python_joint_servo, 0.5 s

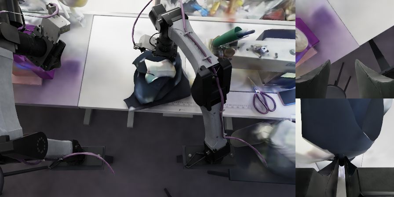R joints 26 131 126 -80 1 -58, 414 -119 113, 9 2 -100, 99 -11 8, 9. L joints 7 87 106 -84 15 45, 298 299 285, 43 -20 -88, -63 -77 -13, 41. Camera -26 -10 818, 33 -1 -94, -1 -100 0
right.servo_j([0.446, 2.286, 2.199, -1.403, 0.024, -1.015])
right.gripper.move(0.009)
left.servo_j([0.126, 1.524, 1.855, -1.474, 0.261, 0.788])
left.gripper.move(0.041)

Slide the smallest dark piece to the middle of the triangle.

right.servo_j([0.451, 2.223, 2.129, -1.365, 0.037, -0.965])
right.gripper.move(0.024)
left.gripper.move(0.042)
